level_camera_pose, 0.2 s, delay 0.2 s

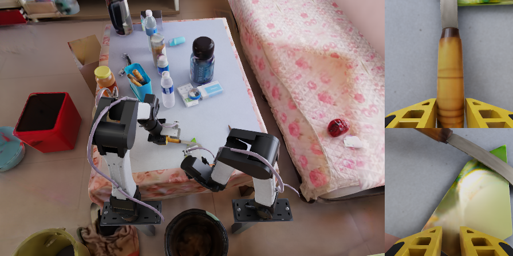R 11 890 380, -31 69 65, 91 1 42, 15. L -102 868 484, 36 93 5, -11 9 -99, 23. Camera 907, 2 85 53, 100 -2 0
R503722345469569565591501542015 L475717371536593505489509401023

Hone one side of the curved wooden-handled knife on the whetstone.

R504726343470573562590500543014 L474718363531595493485497401000
